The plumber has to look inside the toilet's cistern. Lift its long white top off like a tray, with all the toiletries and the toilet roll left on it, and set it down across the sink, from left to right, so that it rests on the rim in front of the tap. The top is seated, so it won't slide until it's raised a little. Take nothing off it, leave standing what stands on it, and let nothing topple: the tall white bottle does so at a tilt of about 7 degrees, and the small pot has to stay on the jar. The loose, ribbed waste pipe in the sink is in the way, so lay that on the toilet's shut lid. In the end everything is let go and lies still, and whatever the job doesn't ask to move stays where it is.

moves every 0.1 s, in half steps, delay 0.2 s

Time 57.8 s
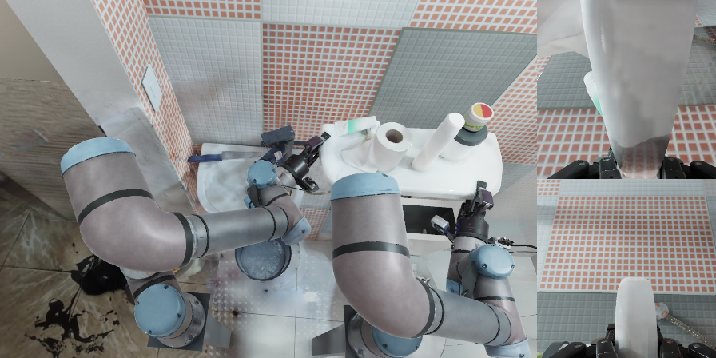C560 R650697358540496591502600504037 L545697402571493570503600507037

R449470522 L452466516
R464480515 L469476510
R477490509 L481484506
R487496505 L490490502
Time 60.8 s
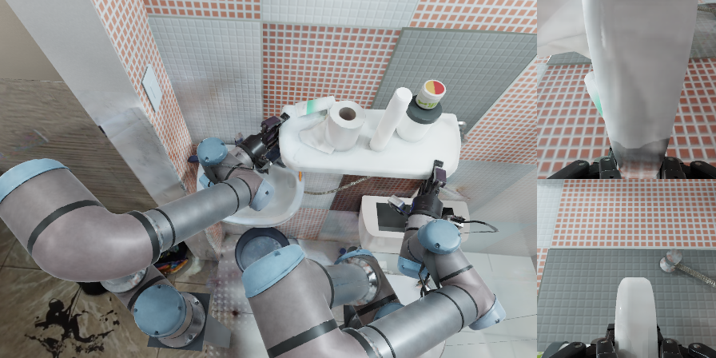C560 R620689370540496592502600504037 L515689414571492570503600507036

R452504503 L452500503
R452504503 L450500504
R450504504 L450500504
R450504504 L449500502
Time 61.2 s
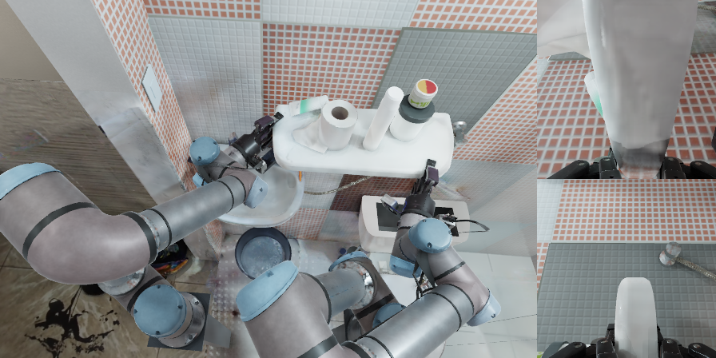C560 R615690371540496592501600504037 L510689414571493570503600507036

R460504502 L458500502
R459504500 L459502498
R459506498 L458502496
R456506494 L454502495
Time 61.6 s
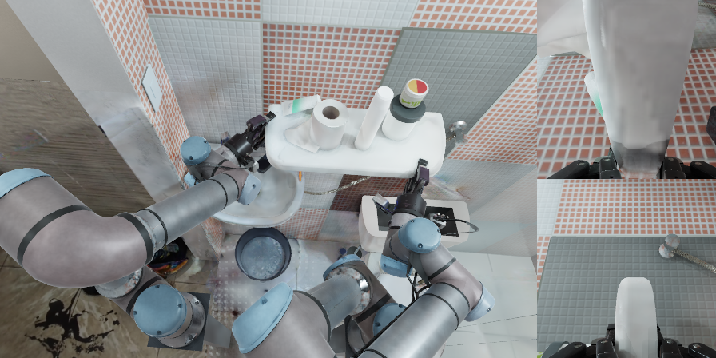C560 R609690371540496592501600504037 L504689415571493570503600507036

R454506493 L452502493
R452506493 L451502491
R452506493 L449504492
R452508493 L449504492
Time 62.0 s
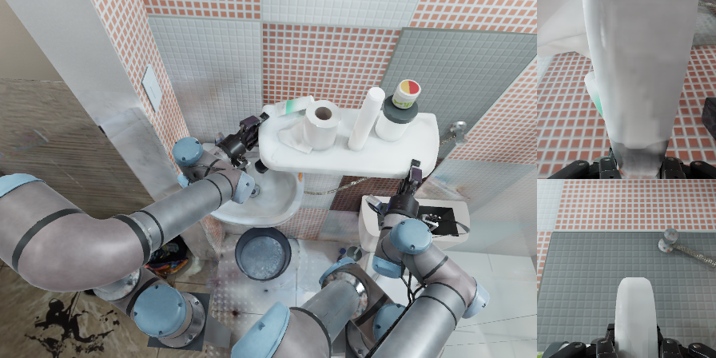C560 R604690371540496592501600504037 L499690414571493570503600507036

R460506494 L460502494
R462508491 L460504492
R461508489 L459504490
R459508488 L456504486
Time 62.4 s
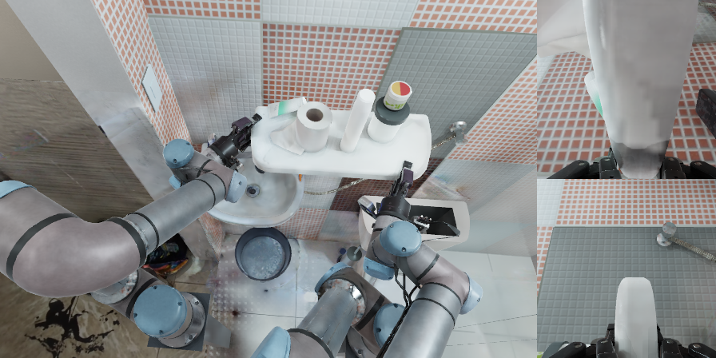C560 R598690370540496592501600504037 L494690413571493570503600507036

R456510486 L454506485
R454510485 L452506485
R454510485 L452506483
R454510485 L452506483
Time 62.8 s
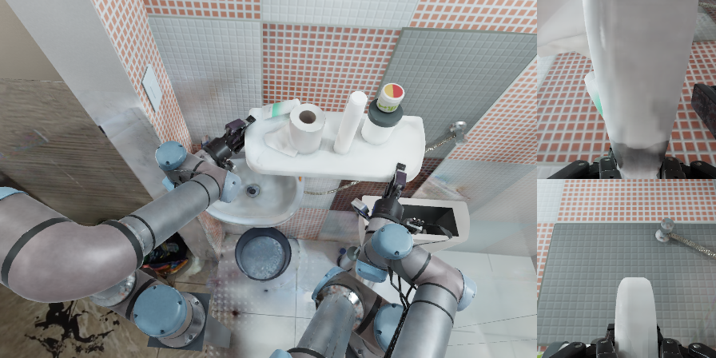C560 R594691369540496592501600504037 L489691412571493570503600507036

R463508487 L461504487
R463510487500498500490 L462506485
R464510485 L462506483
R462512483 L459508480
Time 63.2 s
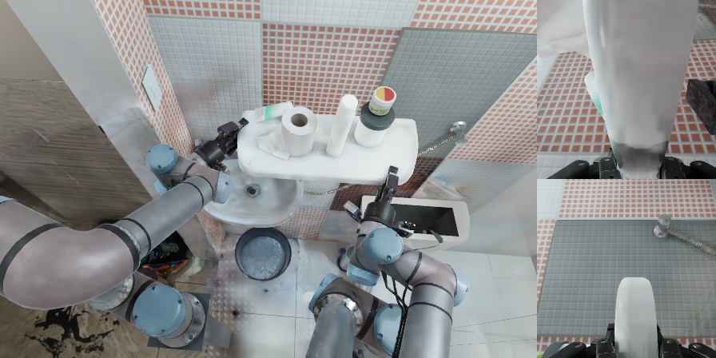C560 R588692367540496592501600504037 L484692410571493570503600507036

R460512482 L457510478500498500490
R460512482 L455510478
R458512482 L455510476
R458512482 L455510476
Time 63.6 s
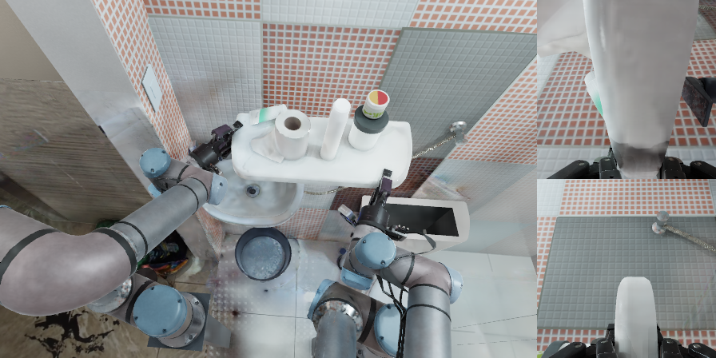C560 R584693365539496592501600504037 L479693408571493570503600507036

R464512485 L462510481
R466512482 L464510481
R466514482 L463512479
R464514481 L461512477
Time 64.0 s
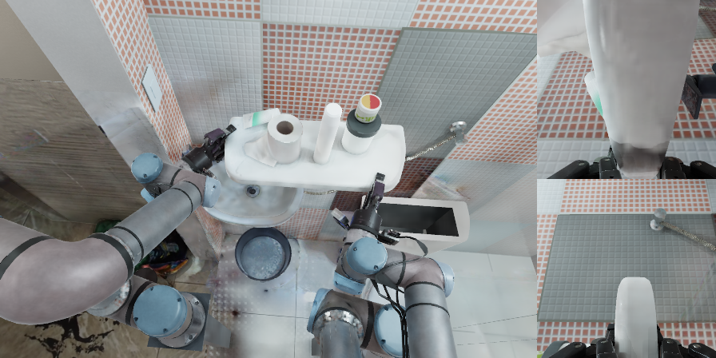C560 R579694363539496592501600504037 L474694405571493570503600507036

R464516481498498500490 L458514476
R462516481 L458514474
R461516479 L458514474500498500490
R461516479 L458514474
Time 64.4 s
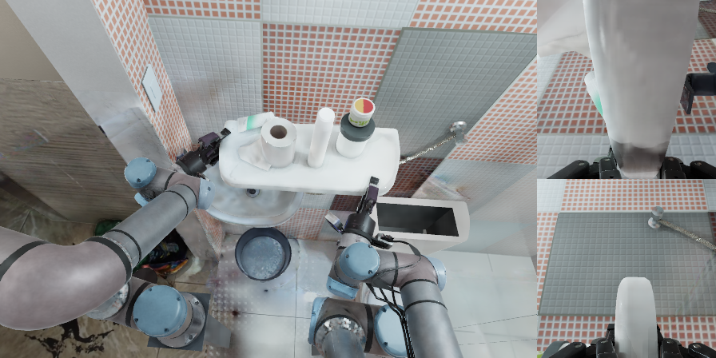C560 R575695360539496592501600504037 L470695403571493570503600507036

R468516482 L463512477
R466516482 L463512479
R466518482500498498490 L463514479
R466518482 L461516477
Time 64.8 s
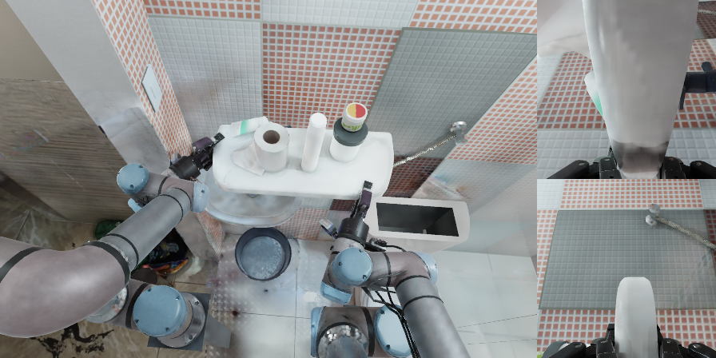C560 R570697358538496592501600504037 L465697400570493571503600507036

R464520481 L458516476
R464520481 L458518476500498500490
R462520481 L458518476
R462522481 L458518476
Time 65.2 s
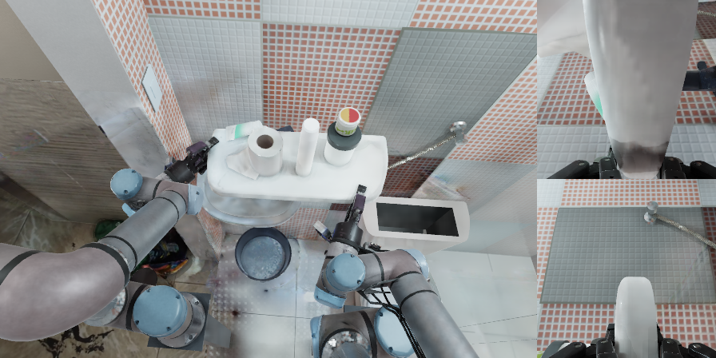C560 R566699356538496592501600504037 L461698397570493571503600507036

R468518484 L463514479
R468518484500498500490 L463516479
R469520486 L463518479500498500490
R466522484 L461520479
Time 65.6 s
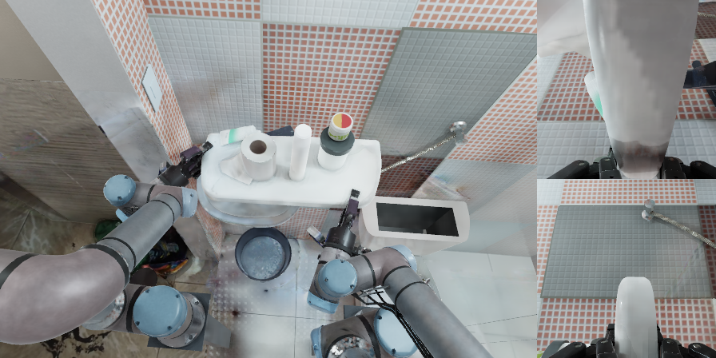C560 R562701353538496593501600504037 L456701395570493571503600507036

R464524485 L459522480
R464526485 L459524478500496500490
R464524485 L459524478
R464524485 L459524478
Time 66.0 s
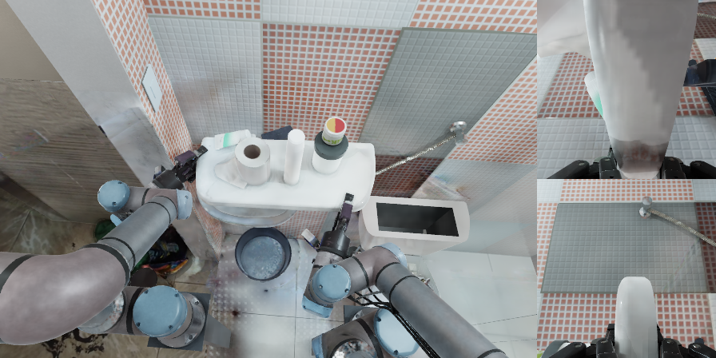C560 R558703351537496593501600504037 L452702392569493572503600508036

R469522486500498500490 L464520481
R469524488 L464522481
R469526488 L464524483
R469528488 L464528481
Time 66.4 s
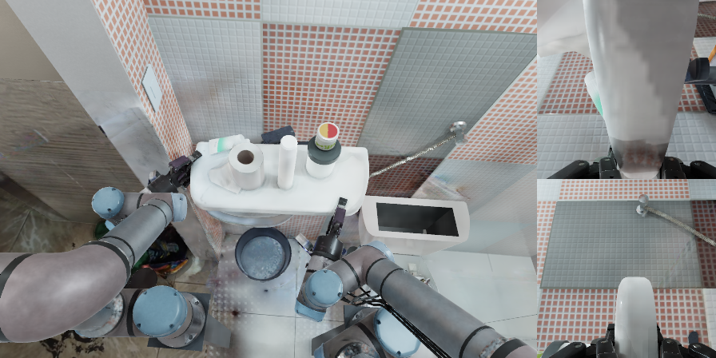C560 R553706350537496593501600504037 L448705389569493572503600508036

R469530488 L464530481500496500490
R469530488500498500490 L462532481
R469532488 L461532479
R467532488 L461532479
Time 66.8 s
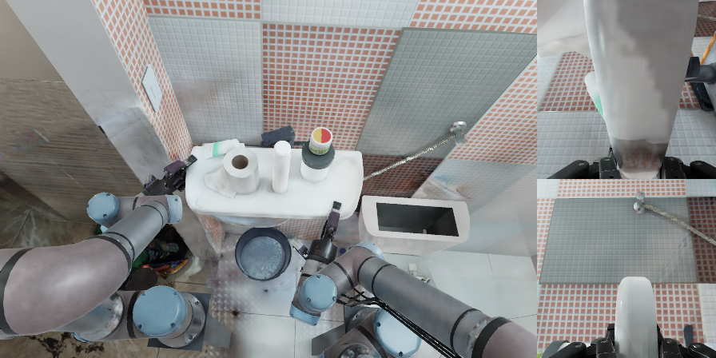C560 R550709348536496593501600504037 L444708387568492572503600508036

R471528489 L466528482
R474530491 L468530484
R476532493500498498490 L470532483498496500490
R478536492 L470536483
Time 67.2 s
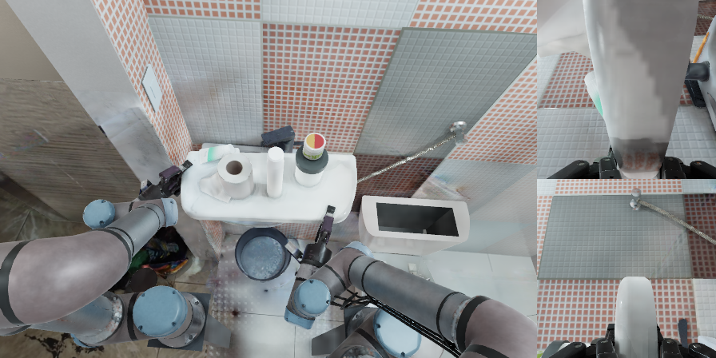C560 R546712347535495594501600505037 L439711385568492573503600508036

R478538492 L470538483
R478540492500496500490 L470540483
R478542492 L472540481500496498490
R478542492 L472540481
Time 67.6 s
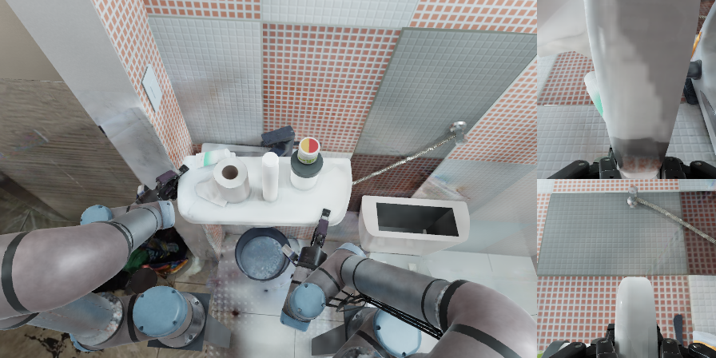C560 R543716346534495594501600505037 L436715383567493574502600508036

R480538494 L475536485
R483540495 L477536486
R485542495500498498490 L479538488
R485544497 L479542488500496500490
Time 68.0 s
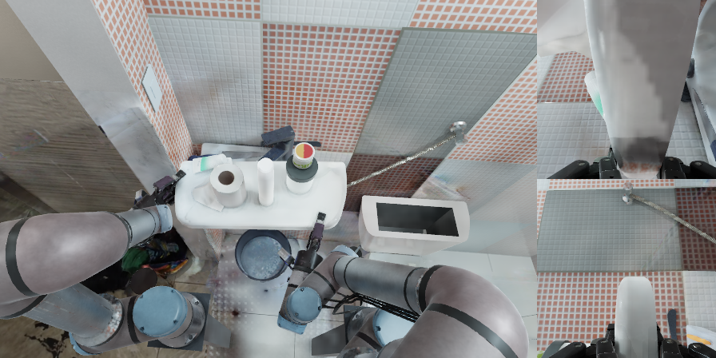C560 R540721345533495594501600505037 L433720381566492574503600508036

R485546497 L479544488
R487548496500498498490 L479546488
R485548497 L479546488
R487550498 L479546488
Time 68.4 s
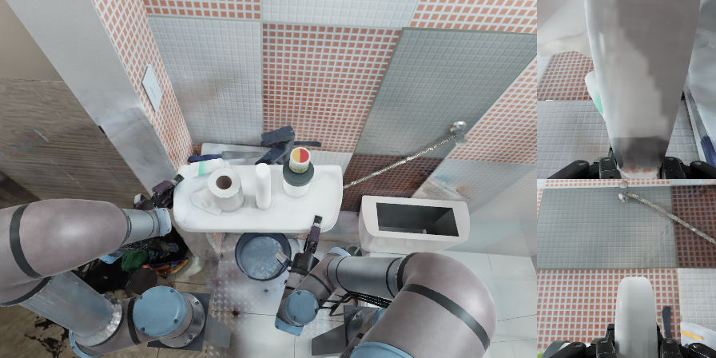C560 R538725345532495594501600505037 L431724380566492575503600508036

R489542498500498500490 L484540489
R492542500 L486540493
R492544500 L487542496
R492546502 L489544498
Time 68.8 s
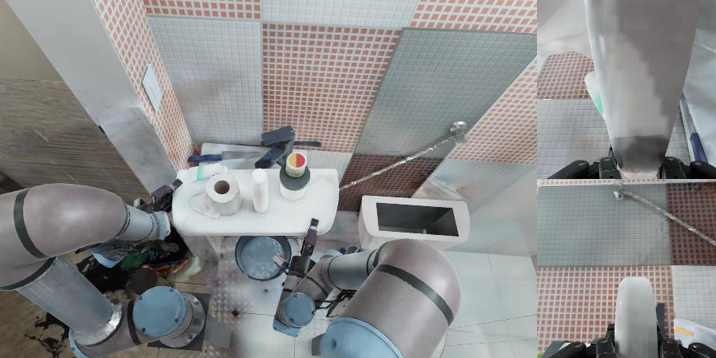C560 R536731344532495595501600505037 L429730379565492575502600508036

R492550502 L488546500
R492550502502500498490 L488548500
R492550502 L488548500498498500490
R492550502 L488550500
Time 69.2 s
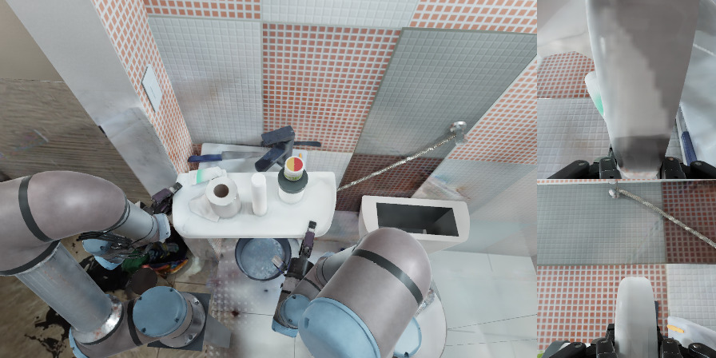C560 R535736344531495595501600506037 L428735379565492575502600508036

R494542501 L490540502
R496544503 L492540502
R497544505 L493542504
R497548505 L495544505
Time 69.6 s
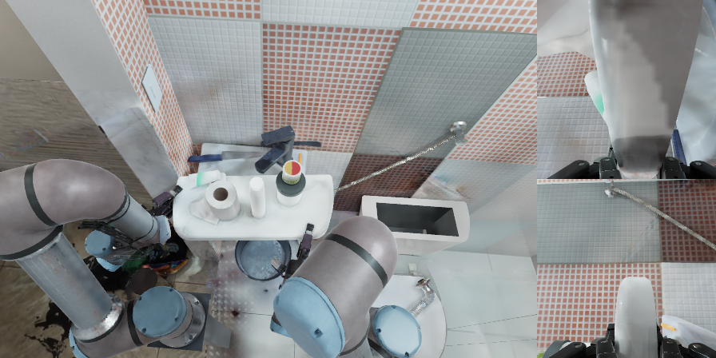C560 R534741345531494595501600506037 L426740379565493576502600507036

R499550506 L495546505
R499550506 L495548505
R499552506 L495548505
R499550506 L495548505
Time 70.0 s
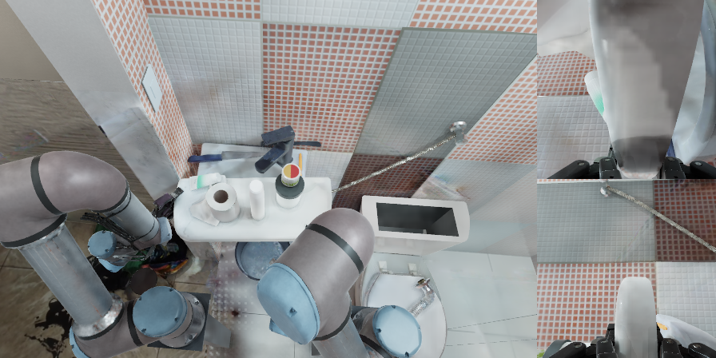C560 R534747345531493595501600507037 L426745379565493576502600507036

R499544506 L495540505
R501540506 L497538505
R501538506 L497536505
R503536504 L498534502
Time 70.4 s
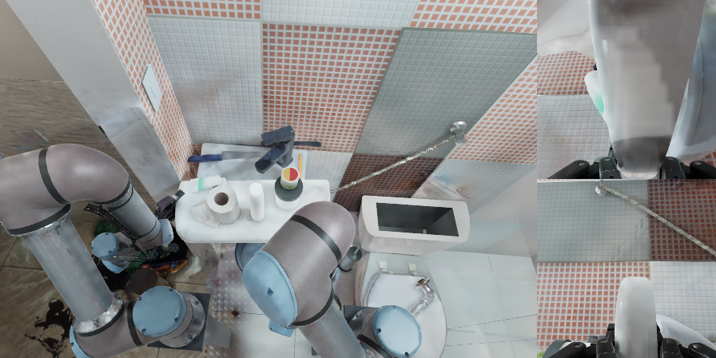C560 R533752346531493595501600507037 L426751380565493576502600507036

R503534504 L498532502
R503532504 L498530502
R503528504 L498524502
R503526504 L498522502
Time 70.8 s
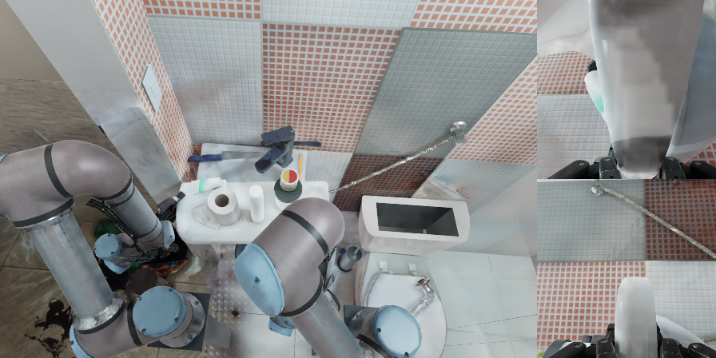C560 R533756346531493595501600507037 L426755380565493576502600507036

R503524504 L498520502
R502522502500500500490 L498520502
R502522502 L500518502
R502520502 L500518502
